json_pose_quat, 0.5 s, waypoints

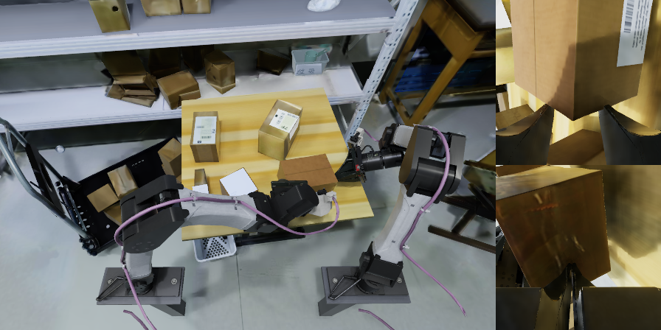R 292 -253 76, 8 89 -44, -10 -43 -90, 0. L 246 -92 95, 74 -38 -55, -64 -15 -76, 42. Camera -169 15 849, 55 0 -84, 0 -100 0
{"right": {"position": [0.292, -0.253, 0.076], "rotation": [0.528, -0.847, 0.062, -0.006], "gripper": 0.000}, "left": {"position": [0.246, -0.092, 0.095], "rotation": [0.153, -0.612, 0.633, -0.450], "gripper": 0.042}}

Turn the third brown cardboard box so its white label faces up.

{"right": {"position": [0.287, -0.238, 0.099], "rotation": [0.550, -0.833, 0.059, -0.003]}, "left": {"position": [0.239, -0.115, 0.123], "rotation": [0.096, -0.608, 0.636, -0.465], "gripper": 0.043}}
